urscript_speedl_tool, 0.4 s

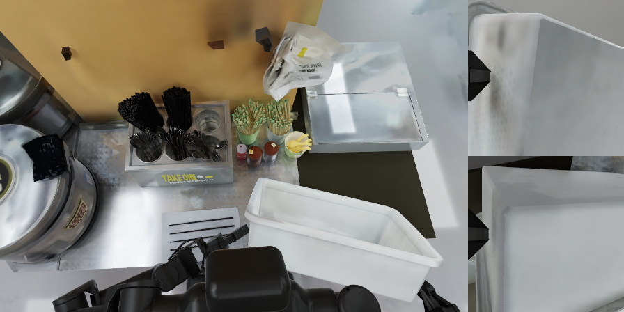R 533 1017 7, -26 34 90, 23 -89 40, 0. L 15 1021 163, 86 -28 44, 11 92 36, 0. Camera 1297, -1 93 38, 100 2 0

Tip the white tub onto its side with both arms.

speedl(in_tool([-0.008, 0.045, 0.032, -0.18, -0.02, -0.17]), a=5) # right
rq_move(255) # right
speedl(in_tool([-0.042, -0.006, 0.034, -0.06, 0.01, 0.01]), a=5) # left
rq_move(255) # left
